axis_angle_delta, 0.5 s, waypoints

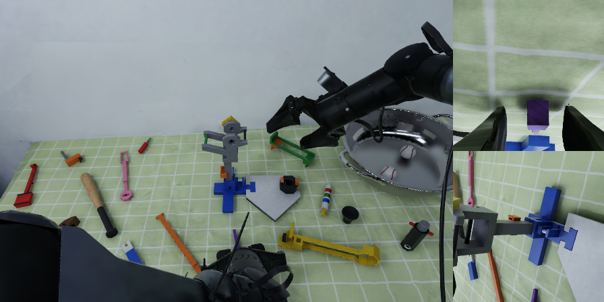R 432 -92 170, 18 72 -67, 22 -70 -69, 100. L 257 21 18, 63 9 -77, -15 99 -1, 35. Camera 13 14 547, 71 4 -70, 0 -100 -7

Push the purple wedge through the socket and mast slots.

right position: 0.0 0.0 0.0; rotation: -0.59 -0.78 0.20 0.1; gripper: 10.0
left position: 0.1 0.0 -0.4; rotation: 0.12 -0.57 -0.81 0.3; gripper: 3.5
